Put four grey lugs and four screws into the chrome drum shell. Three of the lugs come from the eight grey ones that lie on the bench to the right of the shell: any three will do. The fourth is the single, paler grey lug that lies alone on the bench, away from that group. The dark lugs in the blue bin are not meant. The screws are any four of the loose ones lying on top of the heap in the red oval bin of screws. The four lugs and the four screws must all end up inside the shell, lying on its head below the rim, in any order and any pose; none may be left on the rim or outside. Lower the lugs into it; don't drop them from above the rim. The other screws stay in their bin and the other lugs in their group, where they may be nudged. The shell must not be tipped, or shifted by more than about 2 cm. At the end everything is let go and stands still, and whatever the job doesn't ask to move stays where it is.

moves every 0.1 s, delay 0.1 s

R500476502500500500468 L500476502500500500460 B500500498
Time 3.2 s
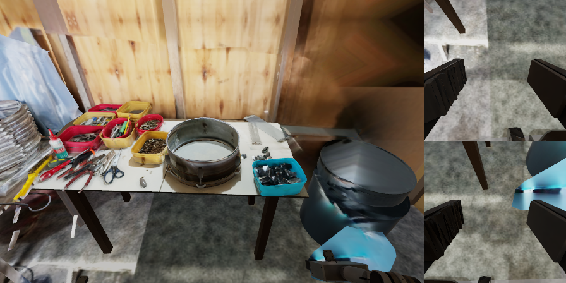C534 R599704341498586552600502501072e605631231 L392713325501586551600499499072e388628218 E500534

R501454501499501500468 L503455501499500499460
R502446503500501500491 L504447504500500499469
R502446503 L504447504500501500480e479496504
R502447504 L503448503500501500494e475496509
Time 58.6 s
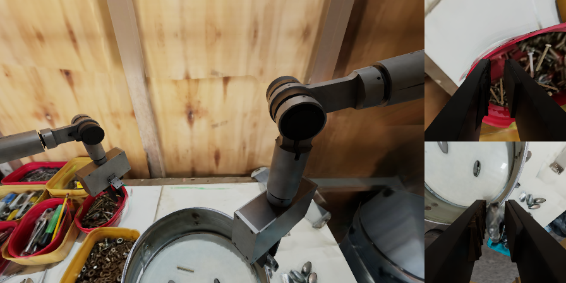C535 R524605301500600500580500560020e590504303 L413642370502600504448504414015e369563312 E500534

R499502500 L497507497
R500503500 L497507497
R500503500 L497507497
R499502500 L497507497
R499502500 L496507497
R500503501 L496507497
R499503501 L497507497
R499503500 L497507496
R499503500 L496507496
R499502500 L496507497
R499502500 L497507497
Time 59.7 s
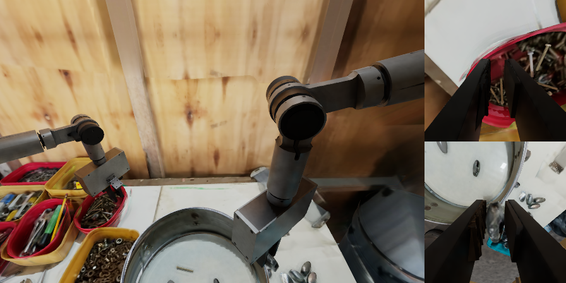C535 R524605301500600500580500560020e590504303 L413642369501600504449504414015e368563312 E500534

R499503501 L497507497
R500503501 L497507497 B501500506
R497509500e496507506 L497507497 B501500507
R490526501500500499490e484519511 L497507497 B501500508
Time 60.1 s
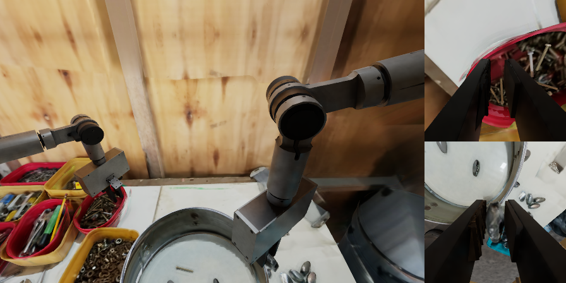C535 R524605301500600501580500560020e589506304 L413642369501600503449503414015e368563312 E500534

R482547500501500498490e470535517 L498507498 B501500509
R475563493500499498490e460549519 L498508498 B501500510
R470572483e457560516 L500509496 B501500512
R469573474e459565511 L500507497 B501500514
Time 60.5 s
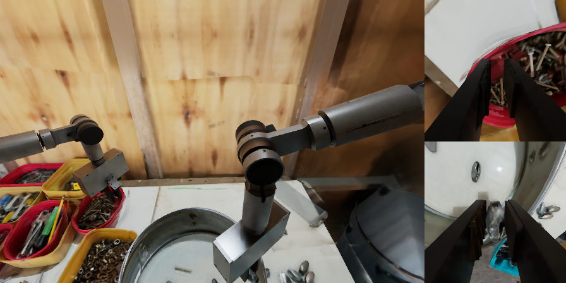C535 R517627301502600503580496560020e579521309 L413644369500600503448502414015e370565312 E500534

R472566467497500501490e465563504 L500507498 B501500517
R478553467497500502490e475552500 L501507499 B501500519
R488532477e486533499 L501507499 B501500521
R496514489e495515500 L501507499 B501500522
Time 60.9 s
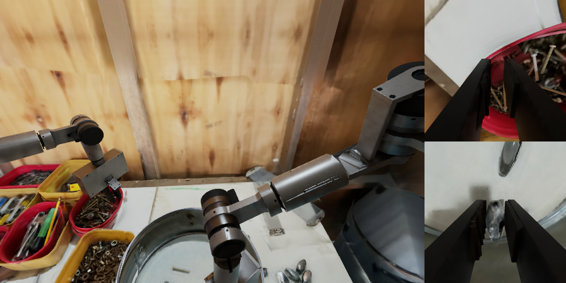C534 R505650288500600501580499560020e565542309 L413643368500600503448502415014e369564311 E500534

R500505497 L501507499 B501500523
R501503499 L501507499 B501500525
R501503499 L501507499 B501500525
R501503499 L501507499 B501500523
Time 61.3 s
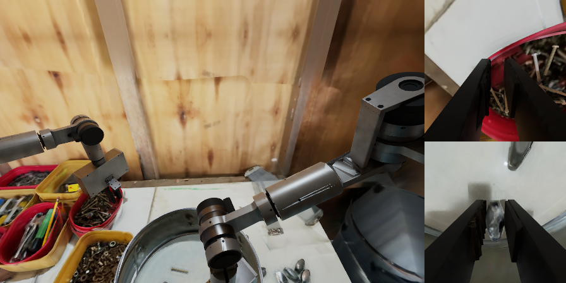C534 R504651287500600501579499561020e563544309 L413643368501600503448503415014e369564311 E500534

R500503499 L500507498 B501500516
R500503499 L499507497 B501500510
R500503499 L498507497 B501500505
R500502499 L498507497 B501500506
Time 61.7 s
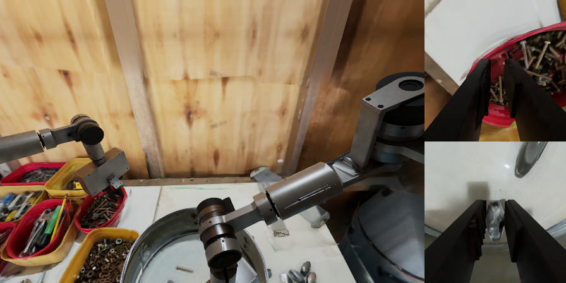C535 R503651288500600501579499561020e562544310 L413642370501600504449504414015e368563312 E500534

R500502499 L498508497 B501500510
R500503499 L499508497 B501500511
R500503499 L499507497 B501500510
R500503499 L499507498 B501500507
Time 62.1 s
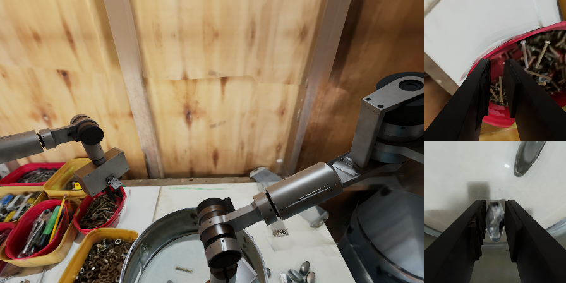C535 R505653288500600501579499561020e564546310 L414644369501600504449504414015e370565311 E500534

R500503499 L498508497
R499502498 L497507497
R499502499 L497507497
R499503499 L497508496
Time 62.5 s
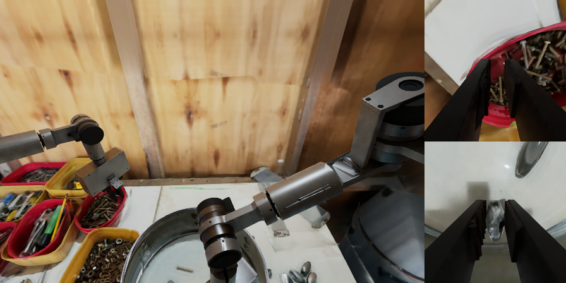C535 R503651288500600501579499561020e562544310 L413642370501600504449504414015e368563312 E500534

R499503499 L496508496
R499503499 L496507496
R499503499 L496507496
R499503498 L496508496
R499503498 L496508496
R499502499 L496507496
R499502499 L497507496
R499503499 L497508496
R499503499 L496508496
R499503499 L496495496
R499503499 L496482496
R499502499 L491484497
L487484499
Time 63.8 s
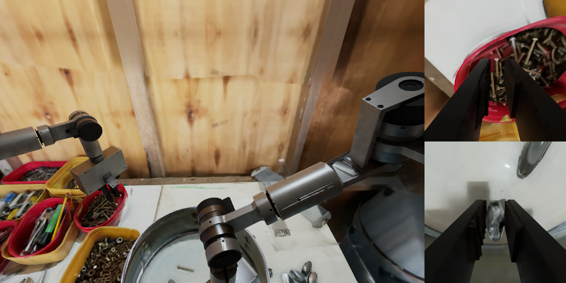C535 R503651287500600501579500561020e562544310 L410639367499600501449500414015e368562312 E500534

L491492499
L497499500
hold
hold
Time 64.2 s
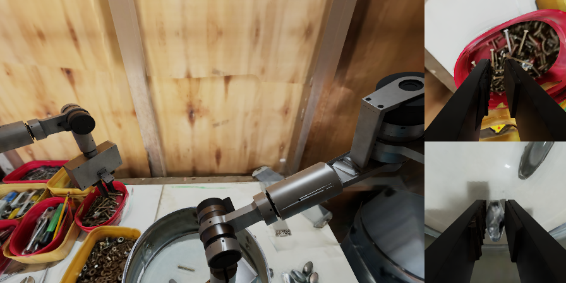C535 R503651287500600500579500561020e562544310 L408635367499600501449501414015e365561310 E500534

hold
L500509492499502500500e496507498
L499525475499507501500e485521490
L497532463499510500500e477528483
L496525469499507500500e480522484
L497511486e491510493
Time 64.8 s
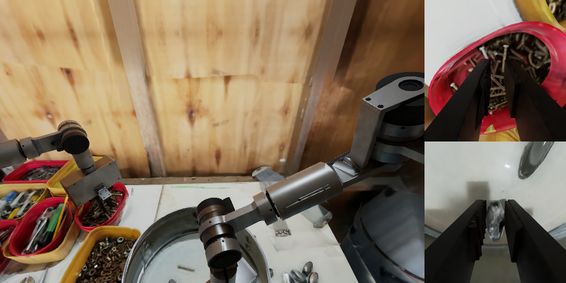C535 R503651287500600500579500561020e562544310 L408644356499600500440500420015e360567307 E500534

L499504496
hold
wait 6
R500507500 L503506499500499499500
R500512500499500500490 L506512498500498499500
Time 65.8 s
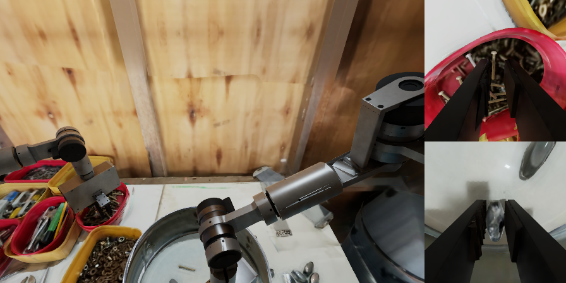C535 R503651287500600500580500561020e562545310 L408646354499600500439500421015e359570305 E500534

R500509499 L504510498
R500508499 L501508499
R500510500 L500509499
R500506500499499500521 L500506499500500500484
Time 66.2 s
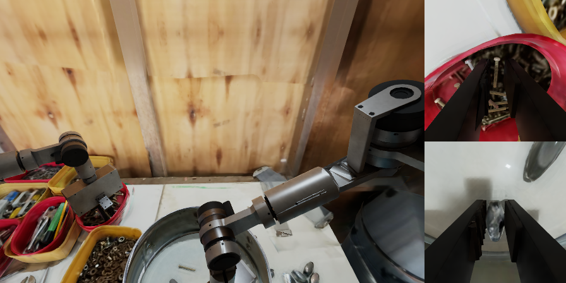C535 R503655287500600500580500560019e562547310 L409649354500600501440501420015e359571305 E500534

R500502499499499500521 L500503499500500500484
R500501500500500500509 L500502500500500500495
L500501500500500500495
L500501500500500500495
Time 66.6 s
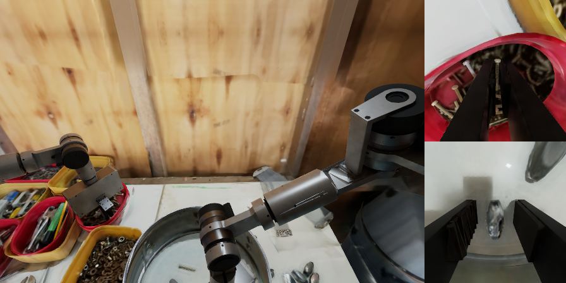C535 R503656287500600500579500561040e562547310 L409650354500600501440501420006e359571305 E500534

hold
R500485499 L501482498
R500469499 L503462497
R499463502500498501500 L511455496500496500495
R500464502500495501500 L516457493500491500495
R504464502500494500500 L525459488501490499495
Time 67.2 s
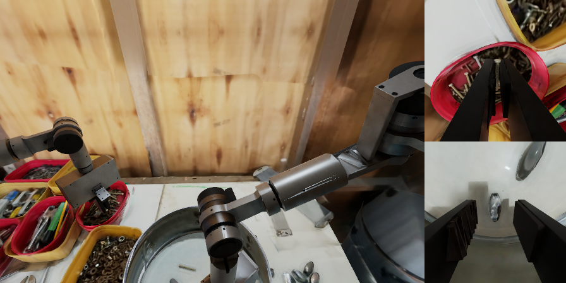C535 R503644287500600499578501563040e564540310 L411636352499600500445499416006e360567307 E500534

R506464502500494500500 L531462484501490499495
R512464505501494501500 L536466480501490500495
R517465506501494501500 L540469478501489500495
R525467508500493500500 L542470476500489499495
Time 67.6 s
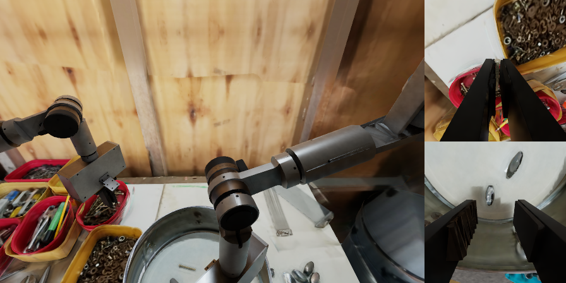C535 R508629288500600499571501570040e571531311 L425620344499600501461500408005e367562311 E500535

R532467509500493500500 L542470476500490499495
R539469511500494500500 L542470477501490500495
R544470512500494501500 L542469476501489500495
R544470512500494501500 L542469476500490499495
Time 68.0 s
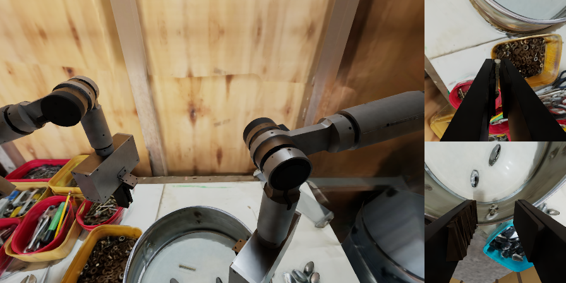C535 R523615292500600499563501578040e587522312 L444607333499600501478500402005e380556316 E500535

R545470513501494500500 L541470476500490500495
R525483508 L524483487501494500495
R505496503 L507495498
hold
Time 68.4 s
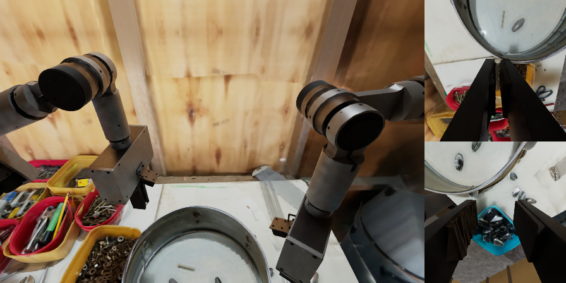C535 R537605296500600500558500582040e604517311 L457598325500600500489500401005e392550319 E500535

hold
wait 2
R506513506499501500500e505507504
R524548519497502497500e516525510
R551586526495502493500e525542514
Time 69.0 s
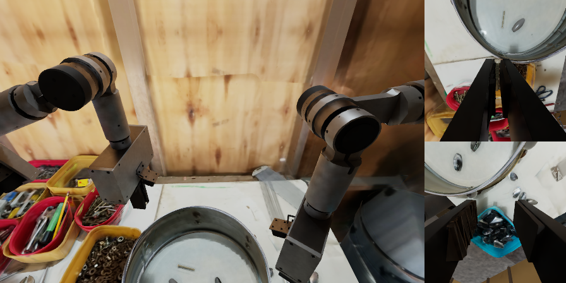C535 R539611298500600499558501581040e606520312 L457598325500600500489500401006e392550319 E500535

R573603518493501491500e533548511
R582594504493500490500e532543506
R561562495495499493500e522528502
R525524494498499497500e509511500
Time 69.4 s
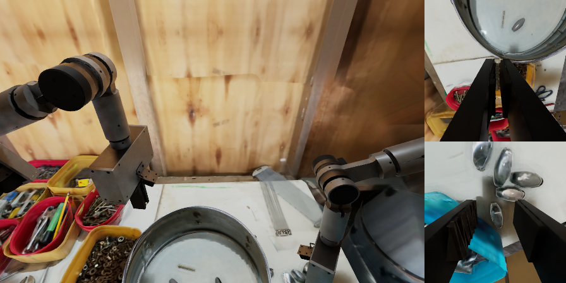C535 R568649304513599490559500581040e617536316 L457598325500600500489500401006e392550319 E500534

R505504498
hold
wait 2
L510516499e508508501
L534556494499498502495e528528501
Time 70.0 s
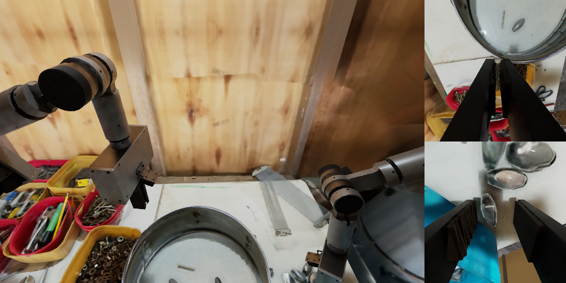C535 R572652304514598490558500582040e619539316 L458599326500600501489501401006e394552318 E500534

L557599479499498503495e548550497
L564620458e555564488
L556609447499503500495e548562481
L534571455499504499495e530542483
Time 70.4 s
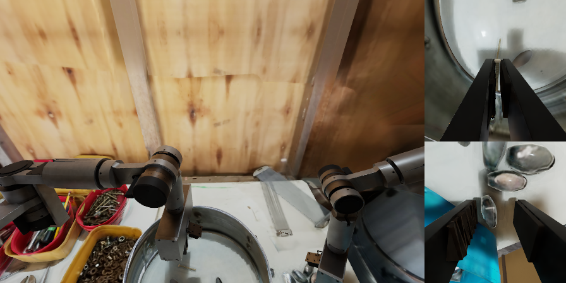C535 R572652304514598490558500582040e620539316 L481639315499600501491501400006e410569316 E500534

L511528479e511517492
L502505495
hold
hold
